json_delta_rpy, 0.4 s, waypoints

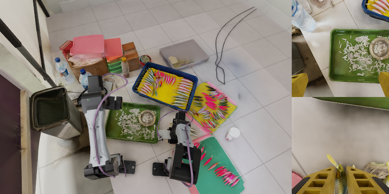R 179 -153 24, -1 15 -99, 100 9 0, 15. L 267 199 308, 45 2 -89, 1 -100 -1, 94. Camera -84 -6 994, 50 2 -87, 6 -100 1

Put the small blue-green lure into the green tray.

{"right": {"position": {"x": 2.0, "y": -4.0, "z": -3.7}, "rotation": {"roll": -1.1, "pitch": 0.3, "yaw": -0.4}, "grip": 0.28}, "left": {"position": {"x": -0.1, "y": 0.0, "z": 0.1}}}
